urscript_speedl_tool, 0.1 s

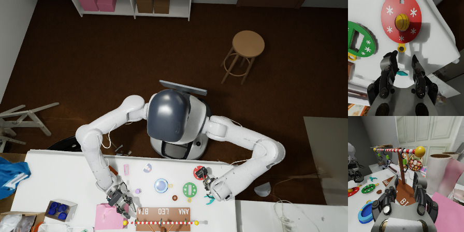R -224 1135 -166, 70 -20 -69, -69 6 -72, 41. L 225 1294 -6, -9 98 15, 79 -2 61, 34. Camera 1340, 0 95 32, 100 0 0

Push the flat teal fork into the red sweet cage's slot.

speedl(in_tool([0.000, 0.000, 0.000, 0.00, 0.00, 0.00]), a=5) # right
rq_move(167) # right
speedl(in_tool([0.021, -0.038, 0.008, 0.07, 0.03, 0.15]), a=5) # left
rq_move(182) # left
